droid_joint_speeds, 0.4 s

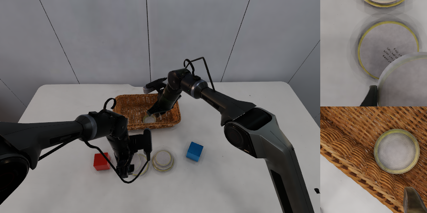R joints 31 139 -122 8 61 -12, 461 -4 101, 13 28 -95, 63 -76 -13, 19. L joints -34 107 -60 -6 46 56, 261 111 89, -4 -6 -100, -100 -7 5, 76. Camera 5 16 688, 64 -3 -77, -5 -100 0

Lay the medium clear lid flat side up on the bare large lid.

[0.03, 0.07, -0.08, -0.14, -0.02, -0.02, 0.80, -0.03, 0.05, -0.01, 0.14, -0.01, -0.05, 0.34]
